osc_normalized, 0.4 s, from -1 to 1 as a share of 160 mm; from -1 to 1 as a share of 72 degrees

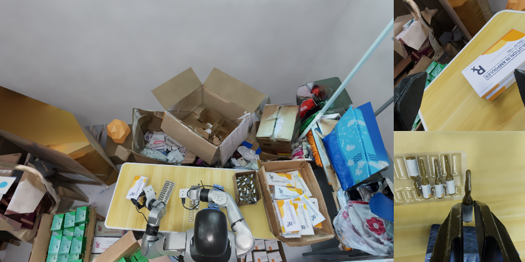R 267 70 66, 15 0 -99, 99 0 15, 9. L 235 382 144, 46 81 -36, 66 -58 -48, 81. Camera -87 45 1249, 57 3 -82, 5 -100 0

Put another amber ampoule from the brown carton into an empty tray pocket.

[0.000, -0.001, 0.000, 0.000, 0.000, 0.000, 0.96, 0.000, 0.000, 0.000, 0.000, 0.000, 0.000, -1.00]
